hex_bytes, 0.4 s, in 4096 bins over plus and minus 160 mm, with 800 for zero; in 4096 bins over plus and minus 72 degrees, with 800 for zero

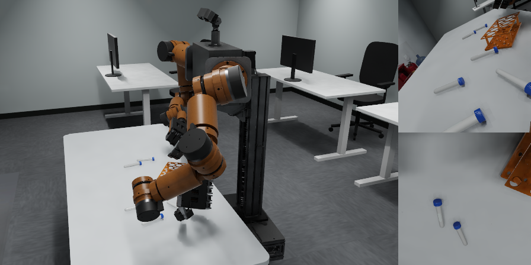R -116 781 1787, -35 93 2, 48 16 86, 42, tips -95 -76 147, -97 -117 151, -75 -136 149, -37 -90 43, -19 -109 35. L -51 826 1357, -51 63 58, 67 -14 73, 42, tips -95 77 146, -98 119 151, -74 136 148, -37 91 42, -19 109 35. Base. Head 0 60. Camera 886, 0 34 94, 100 0 0

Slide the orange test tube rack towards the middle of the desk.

7F288088F7FC8057F588480785284B7056C482D7076AF82D800800800800800800808826887800800800B9D800800800800800800800800800800800800800800800800800800800800
